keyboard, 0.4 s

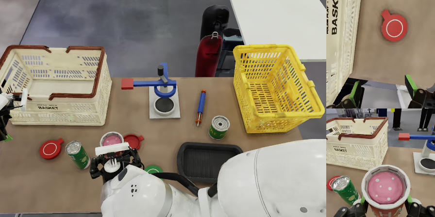R -141 688 322, -23 42 88, 97 0 25, 68. L -520 732 412, 0 100 -1, 35 0 -94, 88. Camera 864, 1 82 57, 100 -2 0

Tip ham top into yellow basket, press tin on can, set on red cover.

R> a63 f1 w11 k1 x41 L> x1
